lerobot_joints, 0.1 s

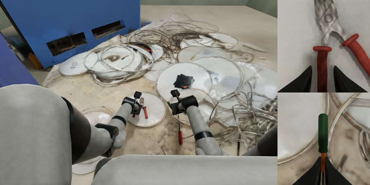R joints 5 2 -4 -98 -25 59 -30, 558 -162 92, 47 16 -87, 31 -95 -1, 5. L joints -12 -5 -10 -57 -11 38 -13, 594 85 39, 47 -19 -86, -38 -93 0, 32. Torso joints 14. Base. Camera 64 60 748, 70 1 -71, 1 -100 0
{"right_j1.pos": 4.9, "right_j2.pos": 2.1, "right_j3.pos": -4.3, "right_j4.pos": -97.5, "right_j5.pos": -24.9, "right_j6.pos": 59.5, "right_j7.pos": -29.6, "right_grip.pos": 6, "left_j1.pos": -11.6, "left_j2.pos": -5.4, "left_j3.pos": -9.5, "left_j4.pos": -56.8, "left_j5.pos": -11.3, "left_j6.pos": 37.7, "left_j7.pos": -12.6, "left_grip.pos": 35, "t1.pos": 13.7, "forward.pos": 0.0, "left.pos": 0.0, "turn_left.pos": 0.0}

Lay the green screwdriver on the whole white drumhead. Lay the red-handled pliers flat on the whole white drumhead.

{"right_j1.pos": 4.7, "right_j2.pos": 0.1, "right_j3.pos": -4.6, "right_j4.pos": -95.6, "right_j5.pos": -24.9, "right_j6.pos": 58.9, "right_j7.pos": -28.1, "right_grip.pos": 0, "left_j1.pos": -9.9, "left_j2.pos": -2.9, "left_j3.pos": -11.9, "left_j4.pos": -64.5, "left_j5.pos": -8.0, "left_j6.pos": 42.6, "left_j7.pos": -12.6, "left_grip.pos": 37, "t1.pos": 13.7, "forward.pos": -0.2, "left.pos": 0.1, "turn_left.pos": 0.0}
